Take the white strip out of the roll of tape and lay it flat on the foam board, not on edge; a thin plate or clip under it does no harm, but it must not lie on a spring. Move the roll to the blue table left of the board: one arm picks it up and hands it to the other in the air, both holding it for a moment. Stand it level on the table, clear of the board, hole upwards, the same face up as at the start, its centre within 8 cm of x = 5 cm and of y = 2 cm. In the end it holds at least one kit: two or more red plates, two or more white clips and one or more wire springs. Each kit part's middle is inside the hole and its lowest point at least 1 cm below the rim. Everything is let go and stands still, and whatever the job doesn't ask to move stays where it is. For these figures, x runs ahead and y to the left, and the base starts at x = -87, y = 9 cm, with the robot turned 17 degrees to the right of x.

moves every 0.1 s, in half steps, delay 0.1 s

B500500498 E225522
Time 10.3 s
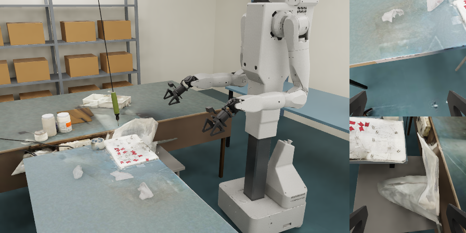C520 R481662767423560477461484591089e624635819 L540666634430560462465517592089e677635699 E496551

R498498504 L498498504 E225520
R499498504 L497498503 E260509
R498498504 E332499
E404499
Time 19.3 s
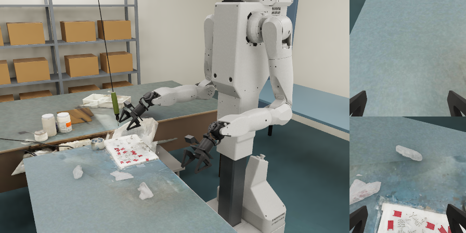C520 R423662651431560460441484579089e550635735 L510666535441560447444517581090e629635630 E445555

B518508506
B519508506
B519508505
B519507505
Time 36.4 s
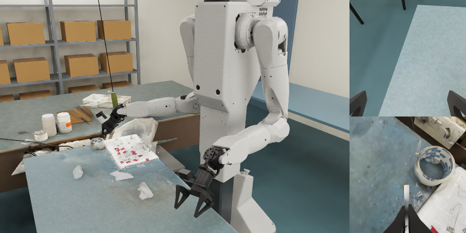C520 R387689681440576525534496594004e527635667 L505666465450560438432517571090e606635578 E445555

R558528470492500489497e537494524
R550522473492500489497e532494519
R545518480492500491497e527494516
R536516484495500493497e523496514
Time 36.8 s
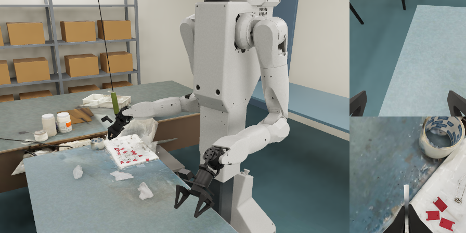C520 R397694675446582521535499594004e533634671 L505666465450560438432517571090e606635578 E445555

R530514485497500494497e518496511
R519508491e511498506
R507502495e504498501
hold
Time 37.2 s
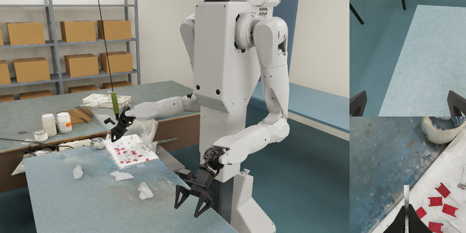C520 R402696673449584519535500594004e536634672 L505666465450560438432517571090e606635578 E445555

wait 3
R501506504497506494497
R499512508494512491497
R497522517489520486497e466506481
R490524512485524482497e453508474
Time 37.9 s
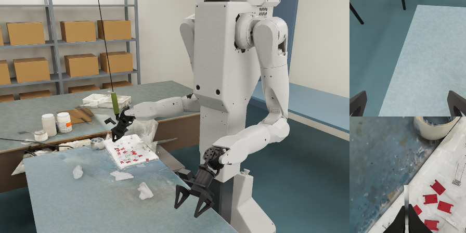C520 R403698676455587521544501590004e533634669 L505666465450560438432517571090e606635578 E445555

R489528518484526480497
R482522523487528482497
R484524515487528482497
R487526504485526482497e436500460
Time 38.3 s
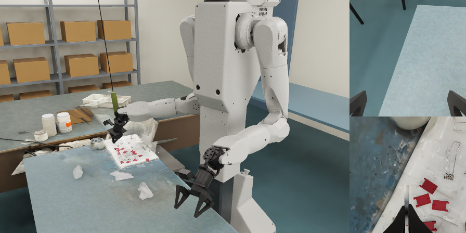C520 R401703682470593521559501581004e525635663 L505666465450560438432517571090e606635578 E445555

R490528500485524482497e439498466
R489528506485524484497
R488526512492516491497
R488528502495508495497e463494476
